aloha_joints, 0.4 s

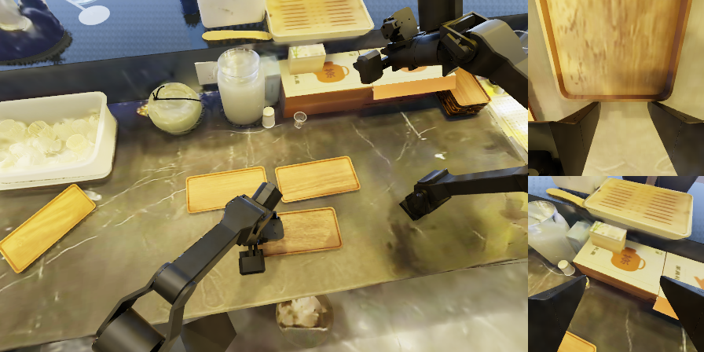R joints 1 69 73 -44 1 -1, 349 -395 283, 75 -1 -66, 1 -100 3, 86. L joints -64 116 79 -53 0 49, 160 69 14, 0 0 -100, -92 40 0, 56. Camera 23 105 732, 37 -21 -91, -51 -86 0
[-1.123, 2.027, 1.384, -0.929, -0.001, 0.863, 0.65, 0.024, 1.212, 1.268, -0.774, 0.023, -0.011, 1.00]

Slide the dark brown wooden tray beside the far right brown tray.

[-1.171, 2.090, 1.480, -0.962, 0.005, 0.805, 0.66, 0.024, 1.212, 1.268, -0.774, 0.023, -0.011, 1.00]
